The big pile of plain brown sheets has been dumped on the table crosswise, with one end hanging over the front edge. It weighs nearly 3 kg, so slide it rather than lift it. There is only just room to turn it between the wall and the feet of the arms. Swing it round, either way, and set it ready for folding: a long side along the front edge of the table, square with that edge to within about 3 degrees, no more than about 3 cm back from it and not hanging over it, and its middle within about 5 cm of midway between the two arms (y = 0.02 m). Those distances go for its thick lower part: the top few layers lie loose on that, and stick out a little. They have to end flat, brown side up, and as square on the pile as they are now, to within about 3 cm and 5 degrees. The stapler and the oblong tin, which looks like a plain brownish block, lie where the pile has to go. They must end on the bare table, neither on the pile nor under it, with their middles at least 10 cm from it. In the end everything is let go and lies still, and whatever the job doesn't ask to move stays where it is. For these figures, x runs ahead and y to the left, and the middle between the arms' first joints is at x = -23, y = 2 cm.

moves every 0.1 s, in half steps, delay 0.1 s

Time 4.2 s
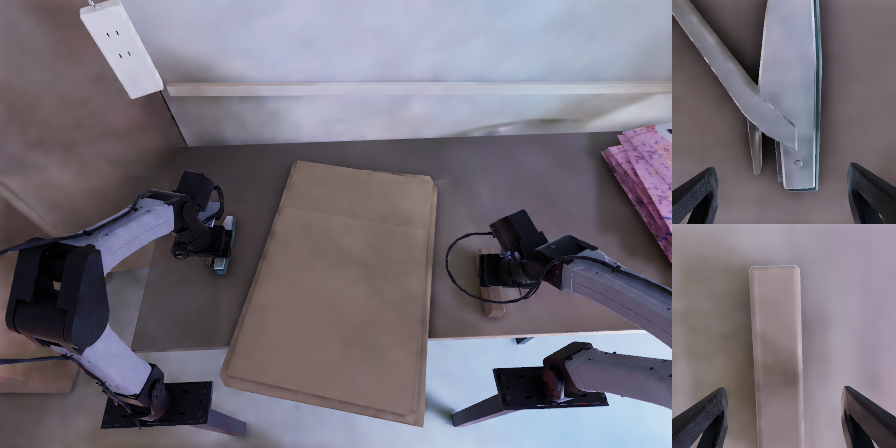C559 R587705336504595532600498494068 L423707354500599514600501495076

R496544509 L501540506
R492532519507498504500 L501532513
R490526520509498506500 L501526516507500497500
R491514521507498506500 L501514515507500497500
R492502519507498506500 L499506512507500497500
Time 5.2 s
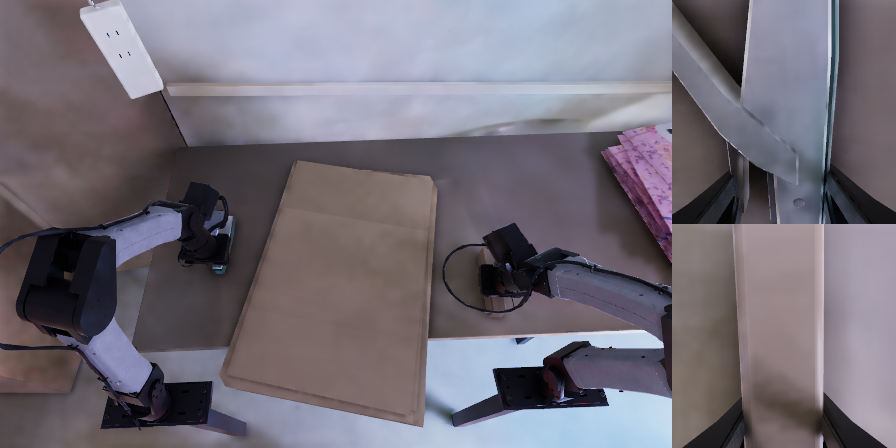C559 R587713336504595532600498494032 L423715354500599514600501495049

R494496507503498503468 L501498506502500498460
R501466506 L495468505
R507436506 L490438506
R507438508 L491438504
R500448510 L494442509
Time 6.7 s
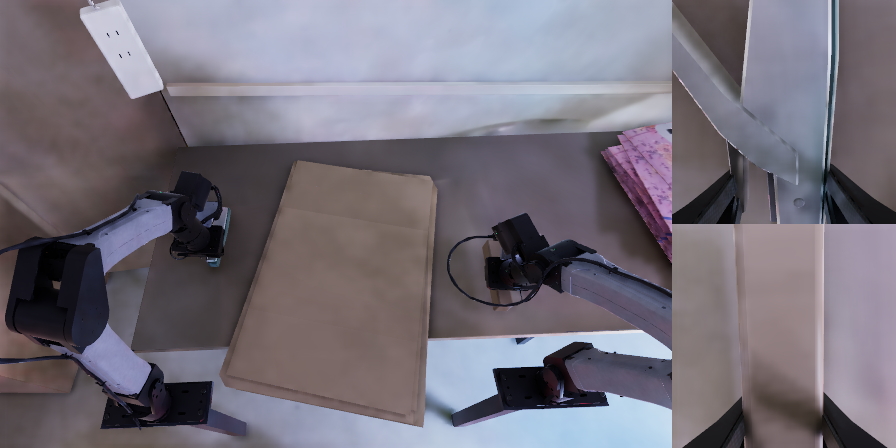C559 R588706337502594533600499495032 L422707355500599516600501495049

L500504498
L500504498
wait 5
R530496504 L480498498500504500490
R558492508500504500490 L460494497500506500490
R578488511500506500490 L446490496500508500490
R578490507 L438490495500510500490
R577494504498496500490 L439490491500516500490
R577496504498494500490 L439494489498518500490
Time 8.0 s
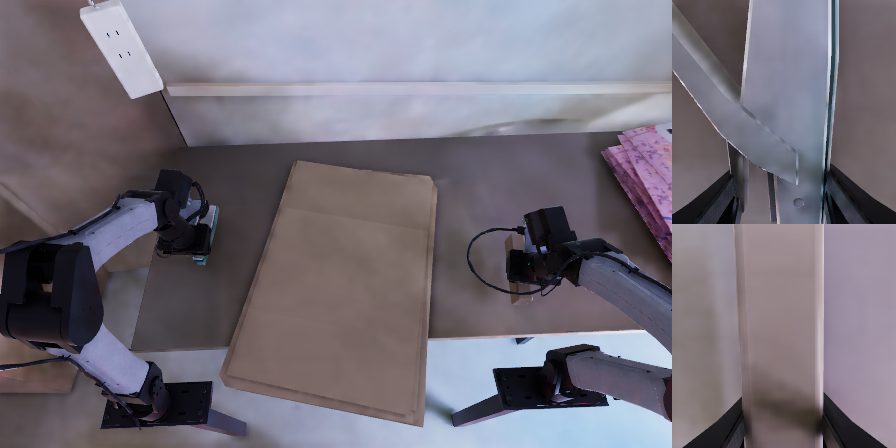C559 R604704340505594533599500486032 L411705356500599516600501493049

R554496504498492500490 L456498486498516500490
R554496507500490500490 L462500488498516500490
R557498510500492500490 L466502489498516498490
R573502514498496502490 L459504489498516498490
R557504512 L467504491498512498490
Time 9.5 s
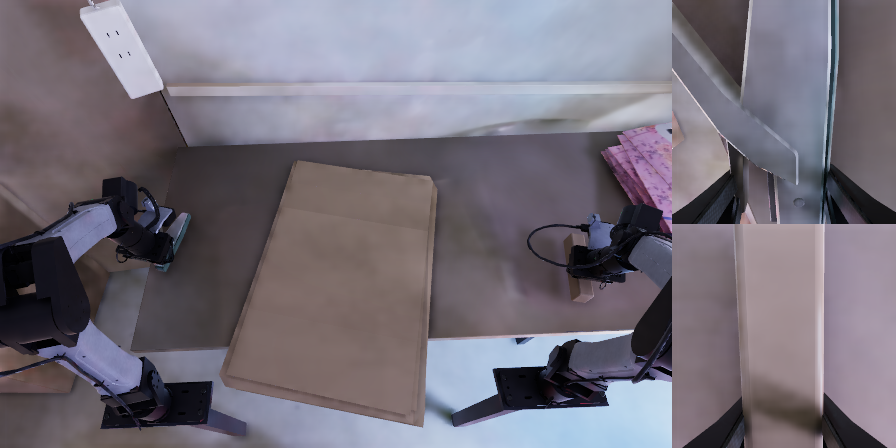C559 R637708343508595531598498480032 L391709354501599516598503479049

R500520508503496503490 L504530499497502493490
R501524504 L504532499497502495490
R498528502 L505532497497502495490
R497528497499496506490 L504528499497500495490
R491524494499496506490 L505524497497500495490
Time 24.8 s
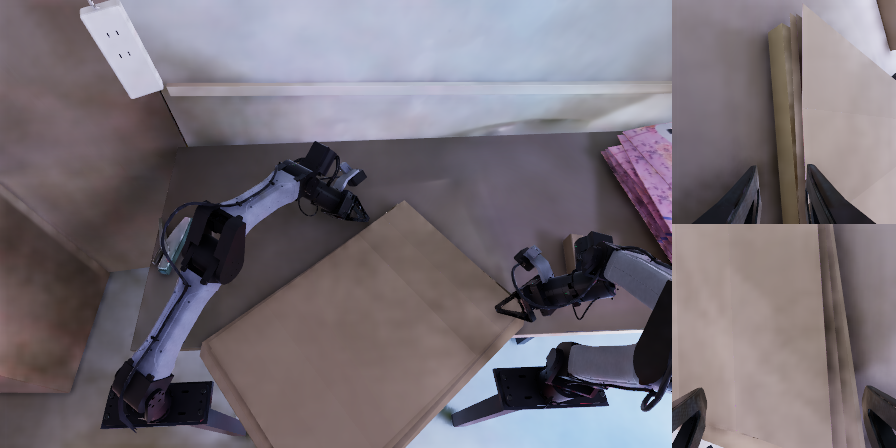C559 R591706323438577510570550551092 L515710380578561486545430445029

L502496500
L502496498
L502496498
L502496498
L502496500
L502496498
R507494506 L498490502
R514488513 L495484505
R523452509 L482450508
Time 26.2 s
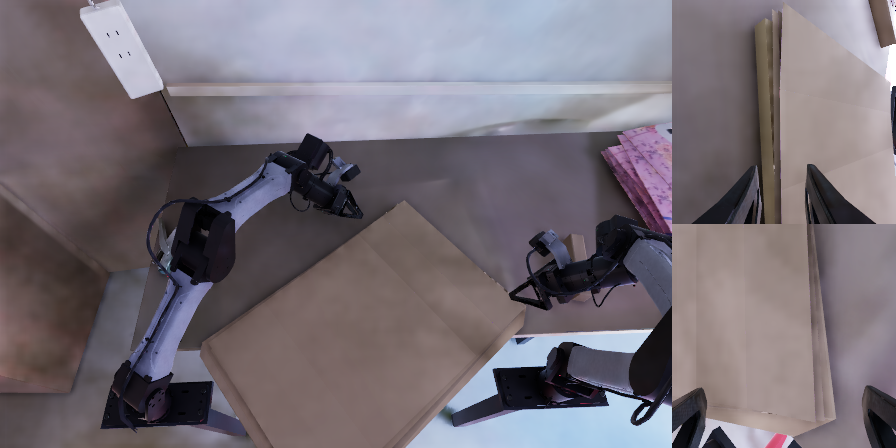C559 R593694324441579513569542559092 L509701374575564484548430447029

R465510464491492494500 L508476442515500514500
R466512468493492492500 L506486442515498516500
R458512468496488489500 L495494427512496519500
R468510477498494491500 L499486449513496515500
R471510482500496490500 L502478451515496514500
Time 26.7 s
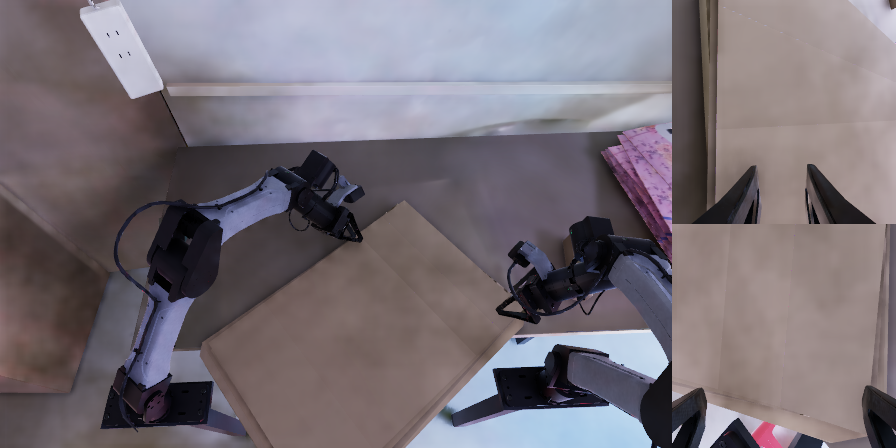C559 R584693318444583506563538567092 L510700357568571483552436443029

R469512483501496488500 L501480449517496516500
R461512479501492486500 L494488431514494519500
R472512486500496490500 L497488446513494517500
R476512487502498490500 L497490446515494516500
R473514484503498488500 L495492446515494517500
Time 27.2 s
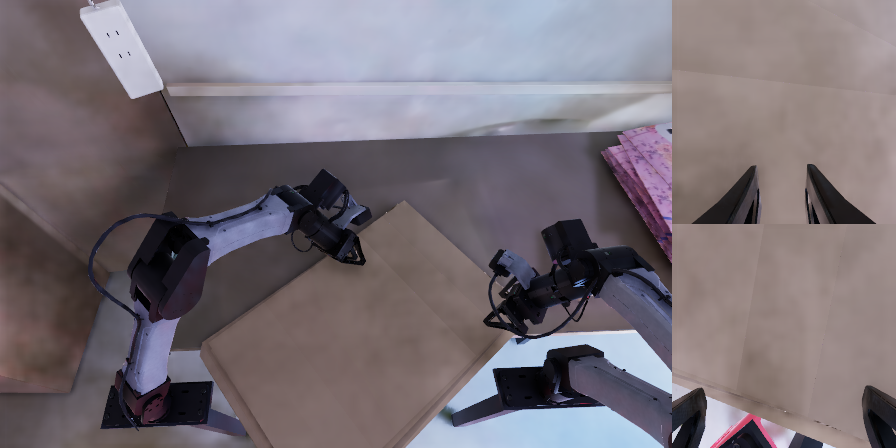C559 R578693314449586504560533573092 L511699343562577485555444439029

R466512478505492487500 L490496432514494519500
R474512486504498489500 L495492448513494515500
R480514488504500489500 L495492446513494515500
R477514485505500487500 L493494445515492517500
R470514477507494487500 L490498432514492521500
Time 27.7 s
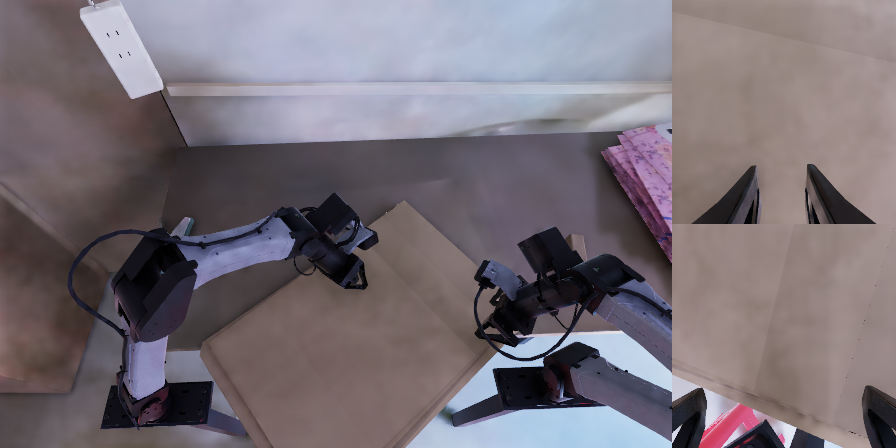C559 R572693308455589501554527580092 L510699329554584487560452436029

R478512487506498489500 L491496445513492517500
R482512488506500489460 L489496446513492517471
R481512482509500488460 L485498446512490519471
R475510474511494488460 L482500433511490523490
R481508484510500492460 L483498445510492519500
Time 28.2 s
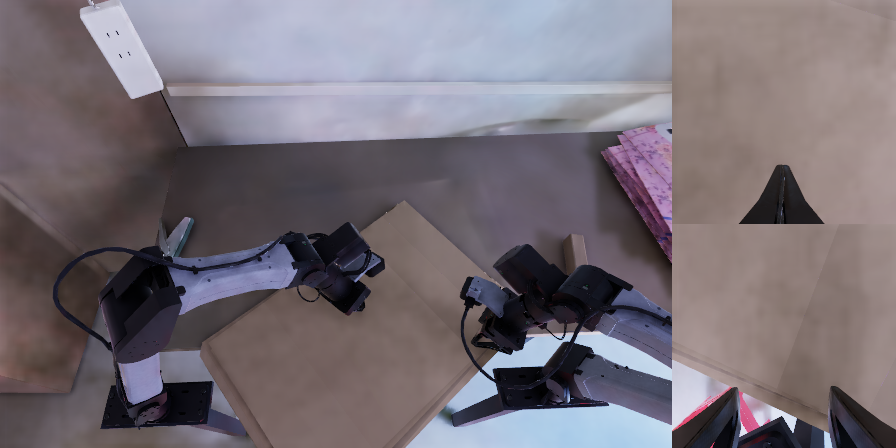C559 R567694300463593498546520587044 L511699314546588491562461432000

R485510486510502492460 L482500441510492521500
R483510484510500492476 L478502442511490523500
R479510473510494490494 L476504431513490525500
R481508484510498494500 L475502444512490521500
R481506484510500494500 L475502444512490521500
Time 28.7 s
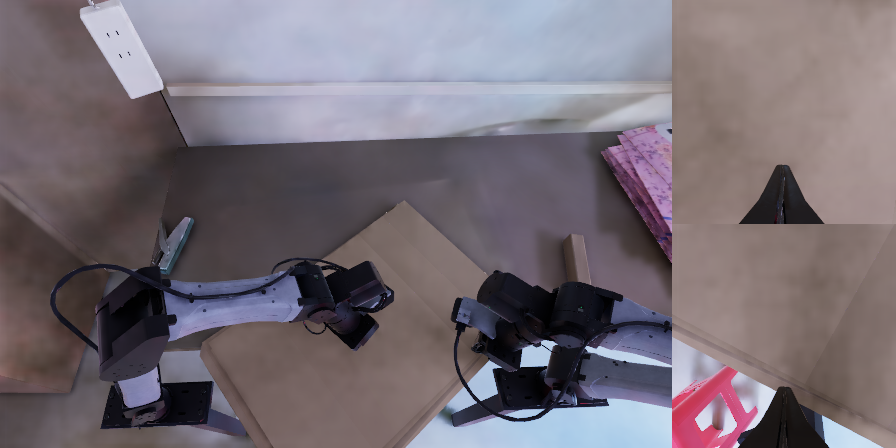C559 R564695292469595498539514591000 L511699297537593492563469429000

R479504481512500492500 L473502445513488523500
R476504470512494492500 L475502437513490523500
R478500481509500496500 L478498448512492519500
R477500483509502496500 L484494450512490519500
R476500478511500494500 L488490450514488519500
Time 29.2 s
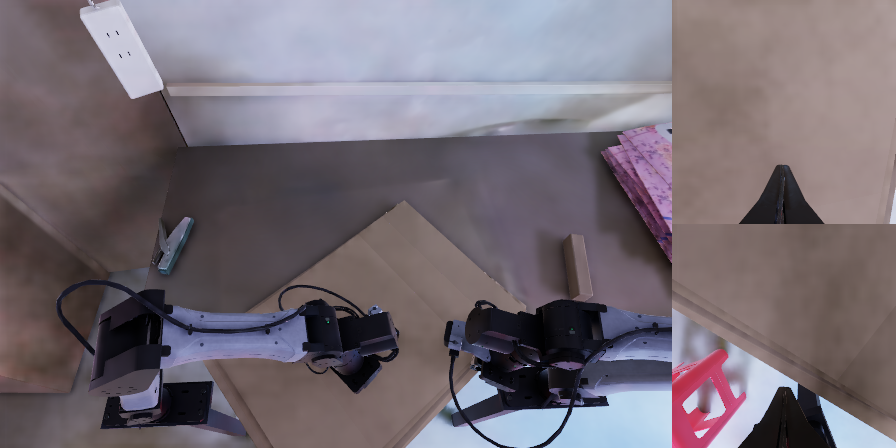C559 R563697286477597500533508594000 L509701282527596494565477428000

R472500467511494494500 L490492441518490520500
R476500478509498496500 L486504452516492520500
R478500481511498496500 L480518451515490526500
R474500476511496496500 L476520452516488528500
R473502464511492494500 L482516443518490529500
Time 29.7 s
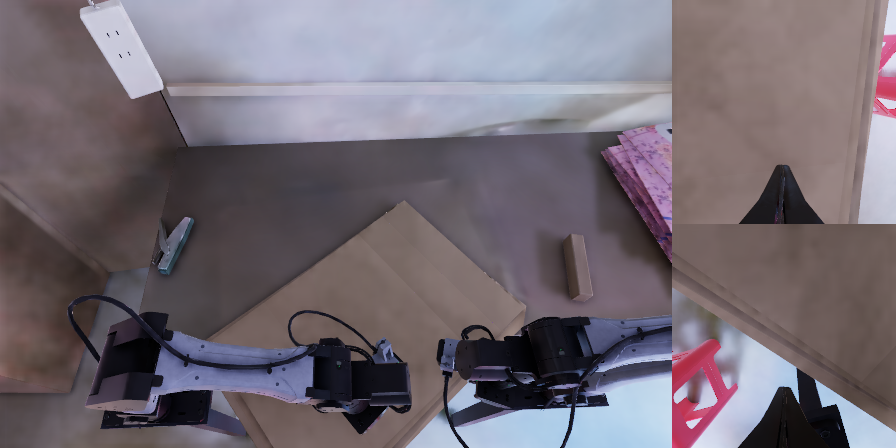C559 R560697278483598502524502597000 L510699268520598498567485427000

R477502475509496496500 L481512455516492522500
R476506477509498496500 L479512453517492524500
R477510475511496496500 L477512454519490527500
R475514464511490494500 L480512442521492527500
R477510473509494496500 L477514456520492523500
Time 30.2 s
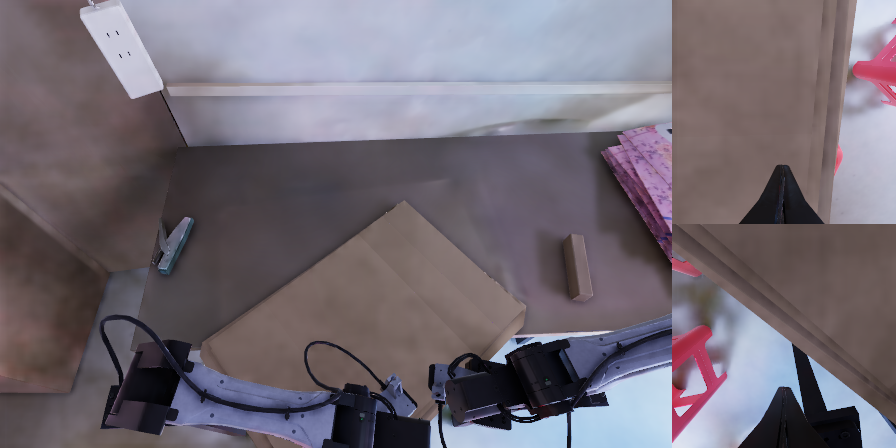C559 R558698270490599505514497599000 L511699252511599500567493426000

R476516477509494498500 L471512455519494525500
R474524476509494498500 L472512457521492527500
R475532472509490496500 L479512446523492527500
R474528478509492498500 L473514462521494525500
R475530482508492500500 L466522460523494527500
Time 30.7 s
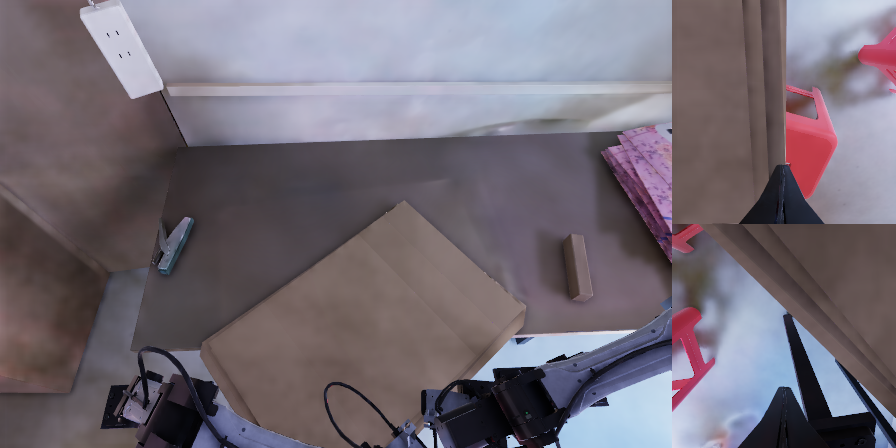C559 R557703265498600508506492600000 L512699236503600503566500425000

R474536486508490500500 L463528463522494529500
R477548485509486496500 L472534451524494530500
R480540490509488498500 L468532469523496527500
R481540494506490501500 L461550483520496523500
R480540498505494505500 L458560503518494520500
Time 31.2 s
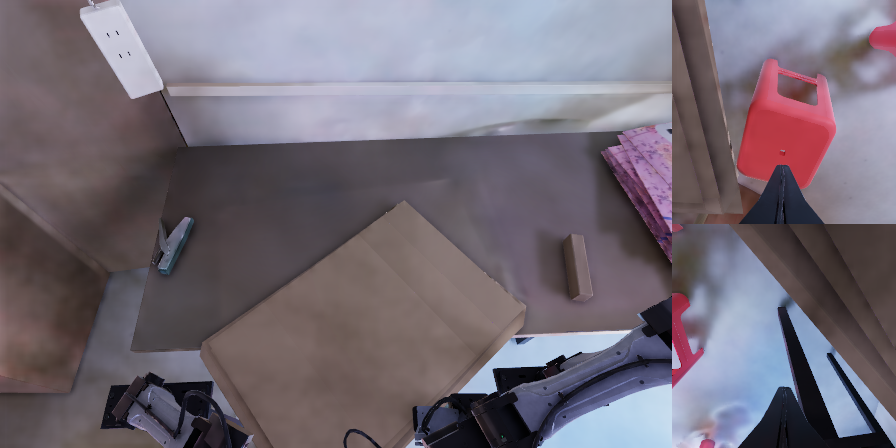C559 R555709262502599511499489599000 L511704223494600507565509424000

R485544501505496505500 L466566505517494516500
R493548503505496503500 L481566504516494512500
R497542503505496503500 L486566507514494509500
R493538503505496503500 L484562509513496507500
R493534505505498503500 L483554513513498507500
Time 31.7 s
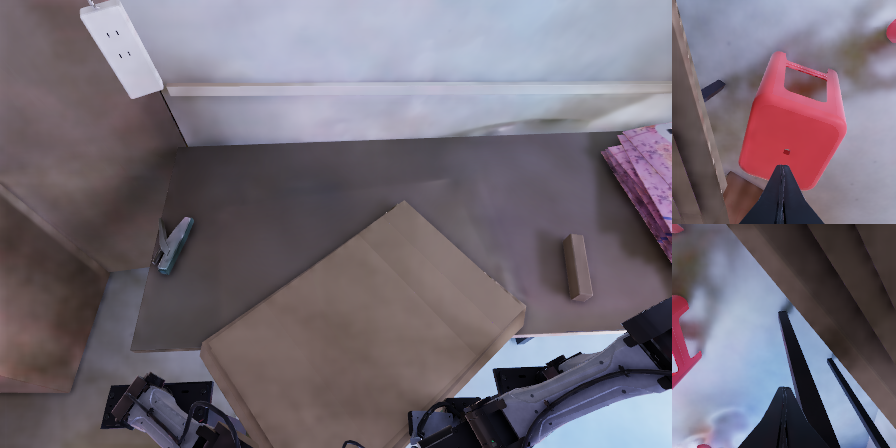C559 R554715262501599511498490599000 L509712222489599509566513426000

R497530505505498503500 L485546513513498507500
R498528508506498501500 L489536512511498504500
R500526508506498501500 L487538514513498507500
R501528506506498501500 L482544517512498509500
R502528509506498501500 L482544517512498509500
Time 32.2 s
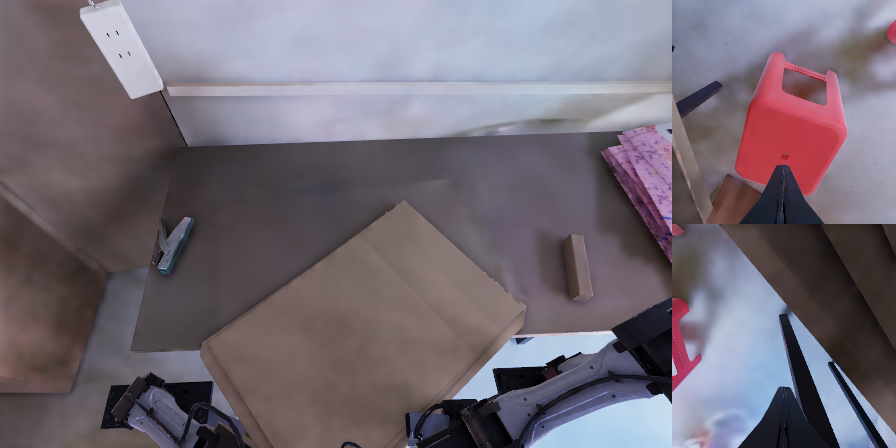C559 R553718261500599510498490599000 L509716222490599508567512426000

R502524509506498501500 L480538518514498509500
R500520508506498501500 L480532516514498509500
R500516508506498501500 L480526516512498509500
R502516509506498499500 L480526518514498509500
R504516509506498499500 L480526518514498509500
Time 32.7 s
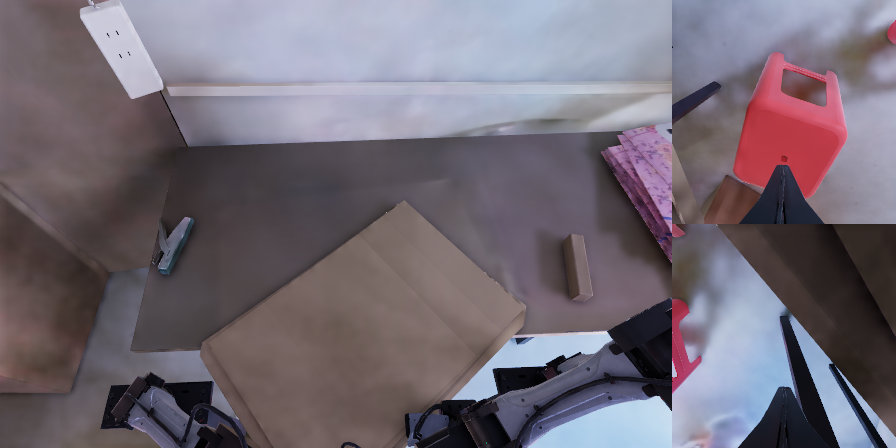C559 R553719261500599510498490599000 L509718222491599508567512426000

R504516509506498499500 L480524518514498509500
R505512507 L480520518512500509500
R501508504 L482512517511500506500
L489502514509500504500
L496498509
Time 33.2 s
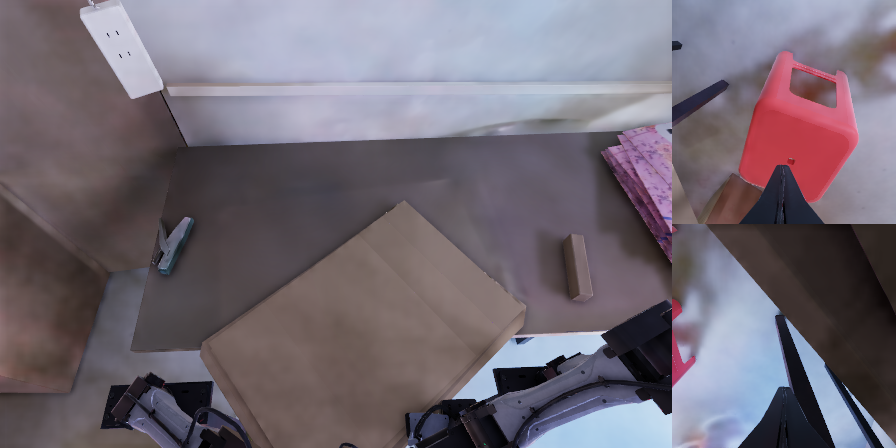C559 R554721262500599513497487599000 L507722223487598512567518428000

L499498504
hold
L504496499
L505498497
L505496497
L505498497
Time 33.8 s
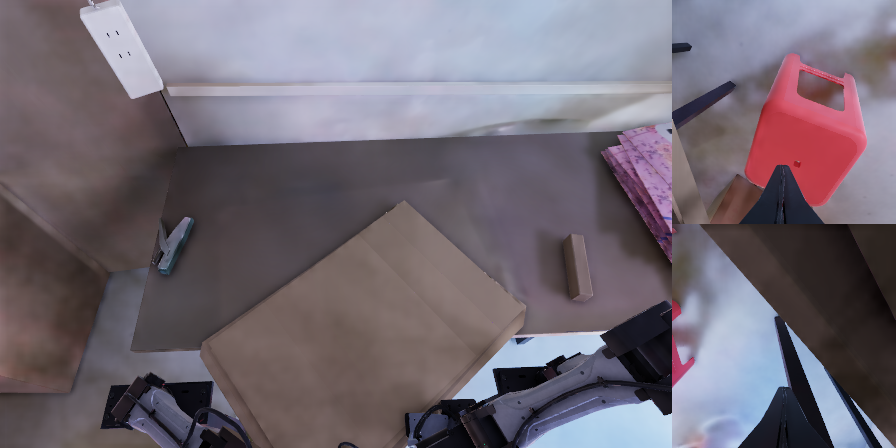C559 R553721262500599513497487599000 L506722224486598515566520428000

L502498498
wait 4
L484498519502500502500
L465500540503500505500
L457496550505500505500
L468478544502502498500
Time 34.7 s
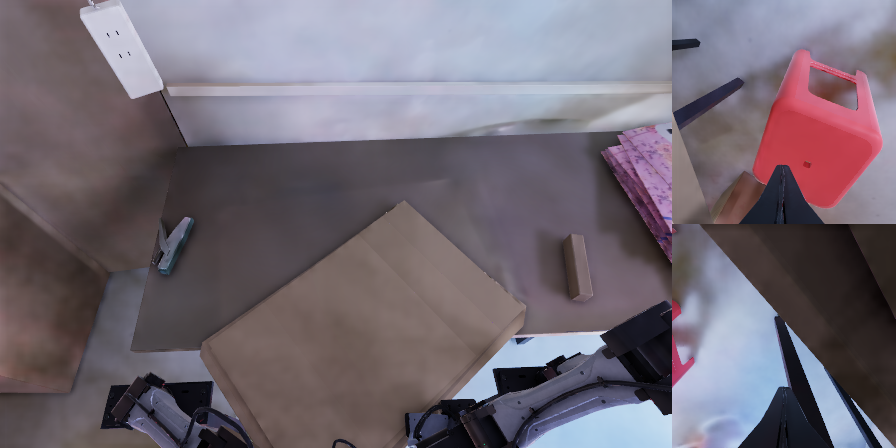C559 R554721262500599513497487599000 L499726228479596518564528428000

L483464541503500497500
L475464550511500506500
R502500502 L460468563517498518500
L445466574523498525500
R501498506 L433464584526500530500
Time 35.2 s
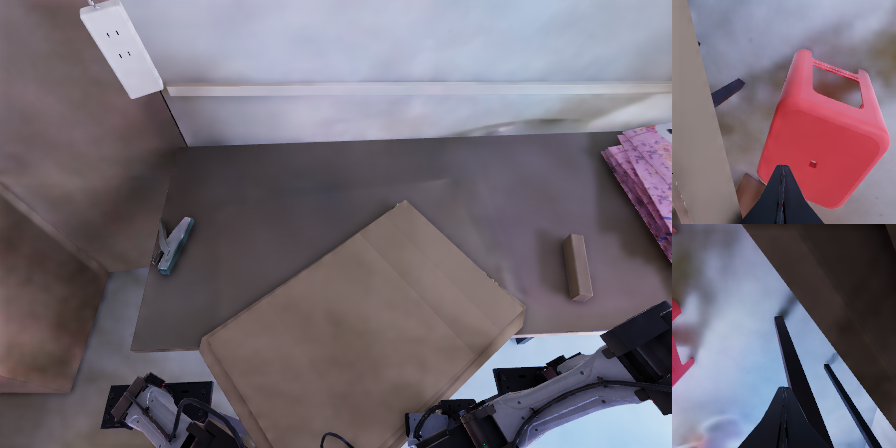C559 R554721262500599513496487599000 L499725228483597516565523428000

R500498508 L420464595531500535500
R499498512 L408464605529504535500
R499498516 L400464612530508533500
R496496520 L398464615528510531500
R495496522 L404466612527510526500
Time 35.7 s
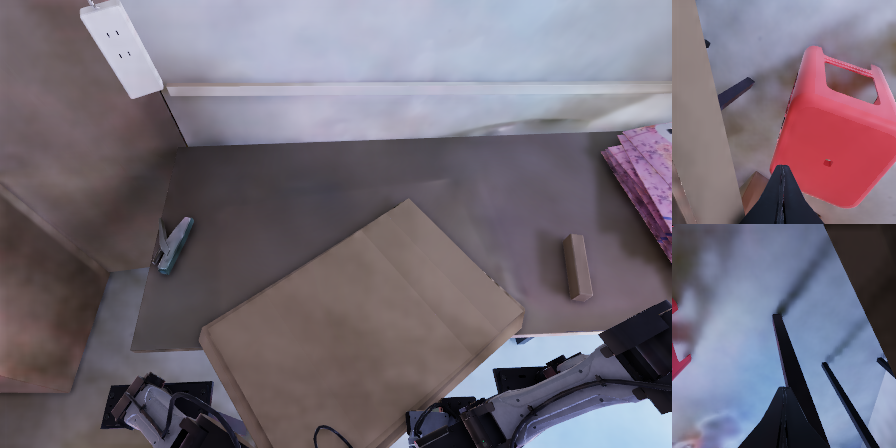C559 R554722264501599513496487599000 L492724233480596519560528425000

R493494523 L409466607524508523500
R491492525 L414468606524508522500
R489490524499500506500 L416470607522508521500
R487490524498500508500 L418470607524508522500
R487490524498500508500 L417472609524508520500
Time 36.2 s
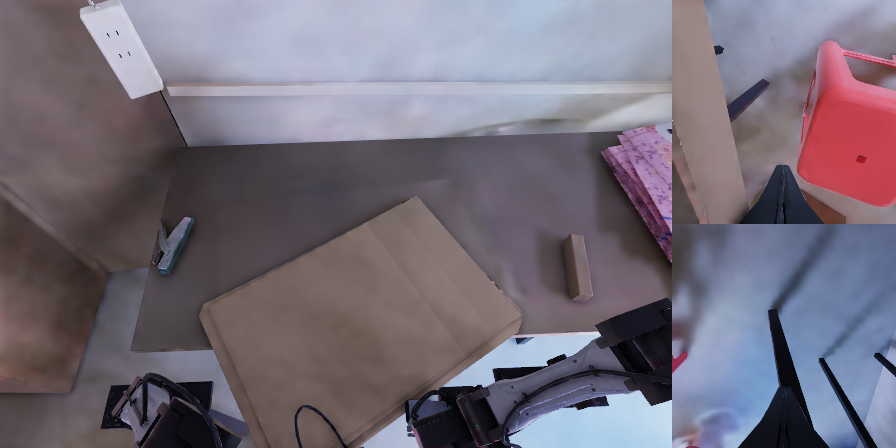C559 R555722269504599514496486599000 L485724239481596521554528421000

R486490526498500508500 L417472609524508520500
R484490525498500510500 L417474611524508520500
R482490525498498510500 L416474613526508522500
R482490525498498510500 L416474613526508520500
R482490525500498510500 L416476613526508520500
